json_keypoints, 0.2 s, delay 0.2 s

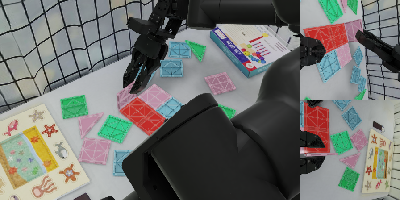R 516 30 70, -14 63 -76, 98 20 -1, 21. L 373 -7 22, 87 -14 -47, -16 -99 -1, 0. Camera -108 381 872, 53 -36 -77, -56 -83 0
{"right": {"points": [532.0, -46.0, 161.3, 495.5, 25.6, 69.8, 535.8, 33.6, 69.3]}, "left": {"points": [269.1, 9.7, 78.8, 371.8, -17.0, 21.8, 375.1, 2.7, 21.9]}}

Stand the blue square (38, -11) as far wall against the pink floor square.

{"right": {"points": [514.8, -108.3, 216.2, 485.7, -36.0, 121.7, 535.3, -34.1, 120.9]}, "left": {"points": [295.3, 17.5, 157.7, 383.5, -42.1, 94.7, 402.4, 14.9, 95.9]}}
